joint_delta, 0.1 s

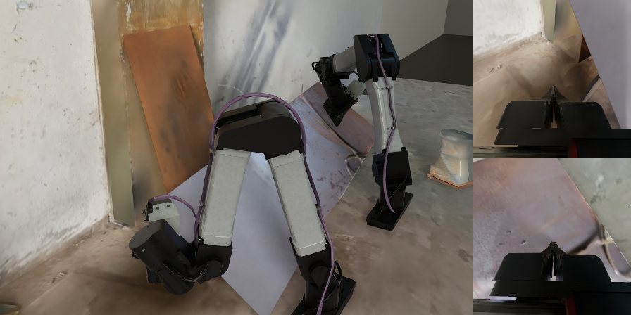R joints -45 117 92 -39 31 74, 300 -611 90, -10 -63 -77, -82 49 -29, 0. L joints 38 106 28 45 69 31, 341 304 48, 82 -54 -20, -55 -83 0, 0. Camera -260 922 631, 50 -78 -39, -84 -54 -1

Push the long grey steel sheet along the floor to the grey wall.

R503508503511483500500 L489499491509510499500
